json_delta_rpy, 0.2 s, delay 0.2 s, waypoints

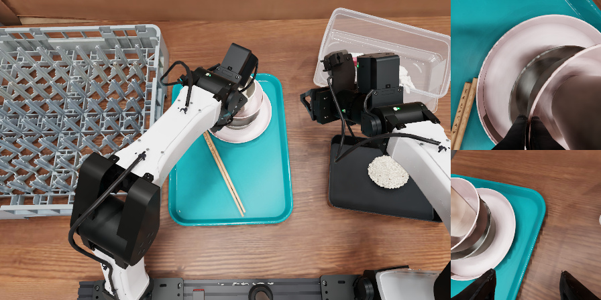R 410 -146 155, 58 38 -72, 34 -92 -21, 42. L 409 58 101, 35 1 -94, 64 -73 23, 4. Camera 65 39 788, 33 2 -94, -2 -100 -2

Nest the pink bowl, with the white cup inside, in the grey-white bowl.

{"right": {"position": {"x": 0.7, "y": 0.2, "z": 0.8}, "rotation": {"roll": -0.2, "pitch": 0.0, "yaw": 0.2}}, "left": {"position": {"x": -7.9, "y": 4.1, "z": -32.0}, "rotation": {"roll": 1.7, "pitch": 2.3, "yaw": 0.0}, "grip": 0.00}}
